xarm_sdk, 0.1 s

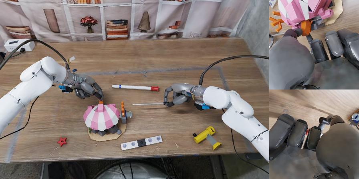R 501 -188 74, -19 48 -85, -96 9 26, 12, tips -43 -153 230, -43 -173 230, -14 -138 140, 5 -143 133, 21 -150 124. L 521 101 106, -62 -51 -60, 64 12 -76, 12, tips -61 157 217, -61 177 217, -32 150 130, -10 154 129, 2 168 110. Camera 34 -9 875, 57 -4 -82, -7 -100 0
right.set_servo_cartesian([500.6, -187.6, 73.8, 162.8, 26.7, -103.0])
right.set_gripper_position(104)
right.move_thumb(-43.2, -153.4, 229.6)
right.move_index(-43.3, -173.0, 229.8)
right.move_middle(-14.1, -137.9, 139.7)
right.move_ring(5.0, -143.2, 132.9)
right.move_little(20.5, -149.8, 123.6)
left.set_servo_cartesian([521.4, 100.9, 106.4, -128.0, 14.5, 118.2])
left.set_gripper_position(105)
left.move_thumb(-61.0, 156.9, 217.0)
left.move_index(-61.0, 177.4, 217.4)
left.move_middle(-32.2, 149.6, 130.2)
left.move_ring(-9.6, 153.8, 128.5)
left.move_little(2.5, 167.8, 110.4)

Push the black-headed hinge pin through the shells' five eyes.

right.set_servo_cartesian([504.9, -161.5, 84.4, 159.6, 27.3, -102.8])
right.set_gripper_position(26)
right.move_ring(5.0, -143.1, 133.0)
left.set_servo_cartesian([521.5, 100.9, 106.3, -128.0, 14.5, 118.2])
left.set_gripper_position(42)
left.move_thumb(-61.1, 156.7, 217.1)
left.move_middle(-32.2, 149.7, 130.0)
